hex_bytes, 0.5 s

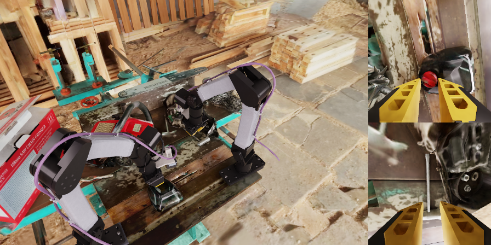R 50 789 842, 2 98 22, 78 -15 61, 25. L -102 781 570, 31 94 14, 40 0 -92, 26. Camera 837, 0 66 75, 100 0 0

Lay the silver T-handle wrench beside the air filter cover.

8028077FC80E800803BE77FD80A7FD800800800FFF
